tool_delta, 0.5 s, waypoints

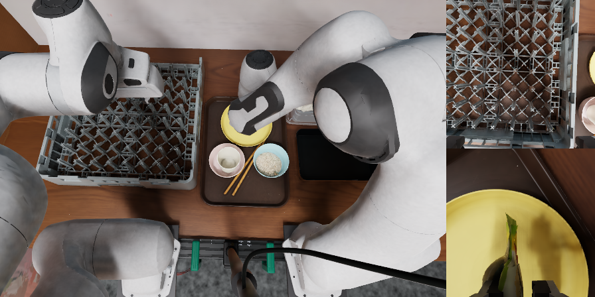R 91 839 428, 0 100 1, 57 -1 82, 17. L -233 573 322, 0 100 1, 100 0 1, 78. Camera 911, 0 95 32, 100 0 0

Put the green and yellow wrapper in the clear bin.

R482517431500500493495 L500500500500500500454
